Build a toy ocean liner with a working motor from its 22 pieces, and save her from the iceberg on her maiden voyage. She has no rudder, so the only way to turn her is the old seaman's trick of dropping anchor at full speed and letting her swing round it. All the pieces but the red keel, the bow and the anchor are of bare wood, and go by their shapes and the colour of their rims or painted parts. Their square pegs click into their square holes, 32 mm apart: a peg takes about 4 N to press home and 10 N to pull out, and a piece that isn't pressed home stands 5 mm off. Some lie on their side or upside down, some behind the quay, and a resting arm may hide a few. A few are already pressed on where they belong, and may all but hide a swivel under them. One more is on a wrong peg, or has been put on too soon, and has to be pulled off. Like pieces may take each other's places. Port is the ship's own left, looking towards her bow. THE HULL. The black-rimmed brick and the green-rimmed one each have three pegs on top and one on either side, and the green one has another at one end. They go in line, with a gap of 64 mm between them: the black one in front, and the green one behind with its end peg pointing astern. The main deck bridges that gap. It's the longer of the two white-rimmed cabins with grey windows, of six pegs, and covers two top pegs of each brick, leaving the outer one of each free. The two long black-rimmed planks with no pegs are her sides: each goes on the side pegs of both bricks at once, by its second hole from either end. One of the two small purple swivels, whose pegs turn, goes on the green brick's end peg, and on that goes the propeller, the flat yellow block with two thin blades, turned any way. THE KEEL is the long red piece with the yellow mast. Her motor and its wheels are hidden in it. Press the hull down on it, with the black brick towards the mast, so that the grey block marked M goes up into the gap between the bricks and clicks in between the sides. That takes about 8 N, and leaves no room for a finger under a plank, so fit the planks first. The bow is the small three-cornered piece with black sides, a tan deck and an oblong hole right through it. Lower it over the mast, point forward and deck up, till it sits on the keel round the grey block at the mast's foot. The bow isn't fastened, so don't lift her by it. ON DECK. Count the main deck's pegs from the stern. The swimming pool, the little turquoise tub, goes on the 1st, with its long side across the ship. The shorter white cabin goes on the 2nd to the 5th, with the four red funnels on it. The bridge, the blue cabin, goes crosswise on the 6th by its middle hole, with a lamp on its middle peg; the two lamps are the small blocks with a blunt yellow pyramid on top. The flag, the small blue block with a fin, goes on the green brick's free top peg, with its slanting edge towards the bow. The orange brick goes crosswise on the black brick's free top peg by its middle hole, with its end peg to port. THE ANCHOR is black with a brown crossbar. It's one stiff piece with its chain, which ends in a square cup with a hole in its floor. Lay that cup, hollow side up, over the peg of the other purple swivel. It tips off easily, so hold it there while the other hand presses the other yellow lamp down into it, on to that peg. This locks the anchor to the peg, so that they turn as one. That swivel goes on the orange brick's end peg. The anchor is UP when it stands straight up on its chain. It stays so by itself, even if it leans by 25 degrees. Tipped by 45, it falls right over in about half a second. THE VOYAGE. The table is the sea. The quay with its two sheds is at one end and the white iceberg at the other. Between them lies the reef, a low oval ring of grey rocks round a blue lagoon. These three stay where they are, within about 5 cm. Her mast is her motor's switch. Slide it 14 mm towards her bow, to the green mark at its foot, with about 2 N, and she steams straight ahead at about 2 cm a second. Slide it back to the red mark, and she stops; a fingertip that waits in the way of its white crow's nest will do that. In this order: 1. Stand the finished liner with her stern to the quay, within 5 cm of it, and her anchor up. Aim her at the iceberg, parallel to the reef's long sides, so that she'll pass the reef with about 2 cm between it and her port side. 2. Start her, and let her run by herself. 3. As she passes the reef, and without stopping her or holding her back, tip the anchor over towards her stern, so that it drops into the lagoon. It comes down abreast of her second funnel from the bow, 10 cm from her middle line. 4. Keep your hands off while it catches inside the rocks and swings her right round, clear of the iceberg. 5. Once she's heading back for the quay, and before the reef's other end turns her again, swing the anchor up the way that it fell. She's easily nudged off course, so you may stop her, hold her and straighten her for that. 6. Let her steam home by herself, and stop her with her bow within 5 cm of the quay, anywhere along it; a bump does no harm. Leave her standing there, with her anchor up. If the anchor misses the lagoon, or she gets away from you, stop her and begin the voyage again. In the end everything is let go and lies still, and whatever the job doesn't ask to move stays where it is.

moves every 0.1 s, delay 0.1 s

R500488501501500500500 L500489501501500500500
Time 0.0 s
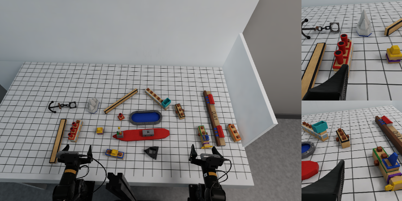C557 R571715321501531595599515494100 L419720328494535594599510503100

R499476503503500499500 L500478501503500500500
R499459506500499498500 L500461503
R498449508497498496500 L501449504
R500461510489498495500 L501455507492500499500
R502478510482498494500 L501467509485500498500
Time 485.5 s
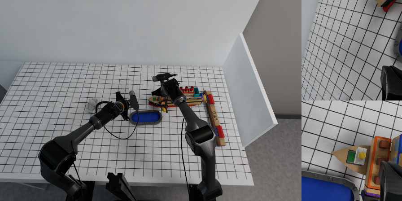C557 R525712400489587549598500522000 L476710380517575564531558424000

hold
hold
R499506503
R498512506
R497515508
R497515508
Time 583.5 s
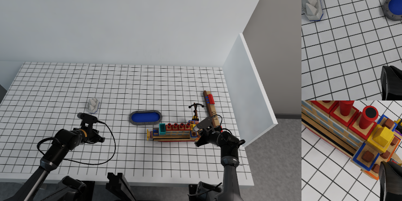C557 R566710336479585548579486560000 L445704337516585550595500469000

R475486484502482486500
R484489489502488490500
R486488491504488490500
R484485491506487489500
R483484492508486490500
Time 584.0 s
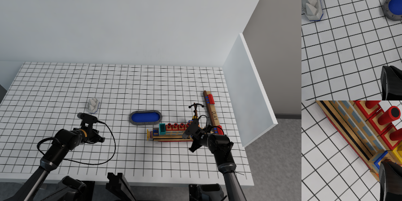C557 R556705332482587546561473575000 L445704337516585550595500469000

R485485494508488491500
R489491499507491493500
R491495502506494495500
R496496503504497497500
R498497504504499499500
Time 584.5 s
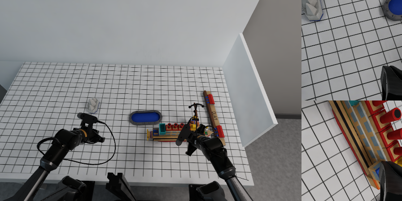C557 R552703330484586549548463580000 L445704337516585550595500469000

R499497503
R499497502
R500498502
R500498502
R500498502
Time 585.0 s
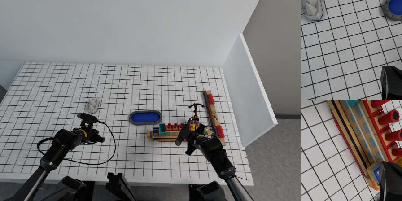C557 R551702331484585550548462579000 L445704337516585550595500469000

R500498502
R499498501
R499498501
R500498502
R500498502
R500498502
R499498501
R499498501501499500540 L500501500500500500540
R500498501502499500540 L500501500500500500540
R500498502502499500540 L500501500500500500540
R499498501501499500540 L500500500500500500540
R499498502501499500540 L500500500500500500540
R500498502502499500530 L500500500500500500529
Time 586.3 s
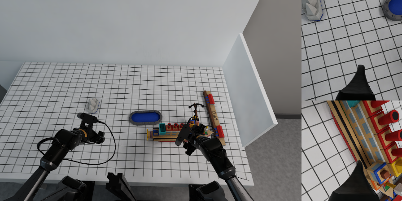C557 R551702331484585550548462579076 L445704337516585550595500469078

R500498502502499500513 L500501500500500500512
R499499502
R499499501
R499498501
R499498501
R499498501
R499498501
R499498501
R499498501
R499498501
R499499501
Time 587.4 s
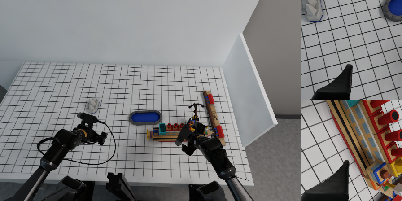C557 R551702331484585551547461579089 L445704337517585550595500469090

hold
hold
hold
hold
hold
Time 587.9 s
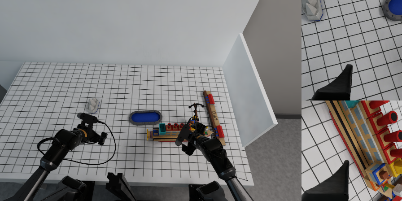C557 R551702331484584551547461579089 L445704337516585550595500469090

hold
hold
hold
hold
hold
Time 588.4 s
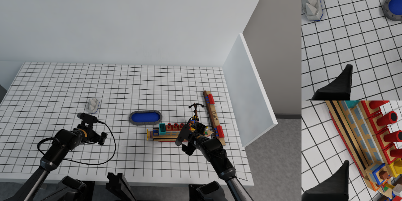C557 R551702331484584551547461579089 L445704337516585550595500469090

hold
hold
hold
hold
hold
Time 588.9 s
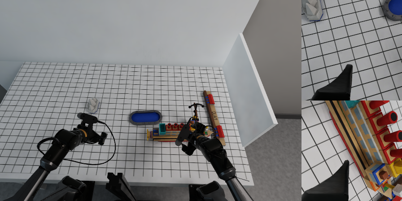C557 R551702331484584551547461579089 L445704337516585550595500469090

done
